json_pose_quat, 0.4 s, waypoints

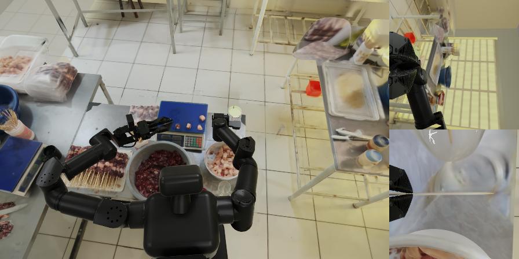R 556 -244 15, -6 -5 -100, -98 17 5, 2. L 457 45 429, 32 -94 -6, -95 -32 4, 13. Camera -180 -44 1427, 51 -2 -86, -6 -100 -1
{"right": {"position": [0.556, -0.244, 0.015], "rotation": [0.039, 0.644, -0.764, 0.000], "gripper": 0.002}, "left": {"position": [0.457, 0.045, 0.429], "rotation": [0.409, 0.600, -0.413, 0.549], "gripper": 0.013}}

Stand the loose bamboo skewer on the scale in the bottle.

{"right": {"position": [0.558, -0.253, 0.017], "rotation": [0.041, 0.640, -0.767, 0.003], "gripper": 0.006}, "left": {"rotation": [0.410, 0.600, -0.413, 0.549], "gripper": 0.014}}
